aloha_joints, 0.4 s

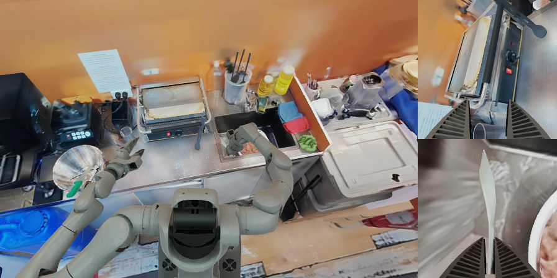R joints 3 -34 -71 -66 77 -63 -13, 559 -186 38, 17 10 -98, 41 -91 -2, 12. L joints 135 44 -67 -162 -4 22 -20, 401 295 425, 84 -21 -50, -54 -28 -79, 57. Camera -161 -30 1450, 51 -1 -86, 1 -100 2
[2.356, 0.763, -1.161, -2.821, -0.064, 0.389, -0.353, 0.47, 0.057, -0.597, -1.235, -1.154, 1.352, -1.104, -0.218, 0.10]

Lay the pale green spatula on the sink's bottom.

[2.356, 0.763, -1.161, -2.821, -0.064, 0.389, -0.353, 0.48, 0.057, -0.583, -1.253, -1.121, 1.331, -1.079, -0.190, 0.00]
